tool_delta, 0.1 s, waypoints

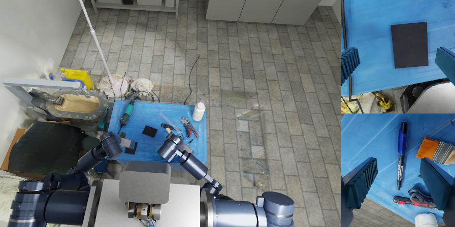R 95 1184 379, 17 97 18, -73 0 69, 44. L -246 1167 401, 7 97 23, 97 0 -26, 76. Camera 1256, 2 89 46, 100 -2 0

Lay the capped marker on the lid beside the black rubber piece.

R483505533502493502485 L496464475478527532509
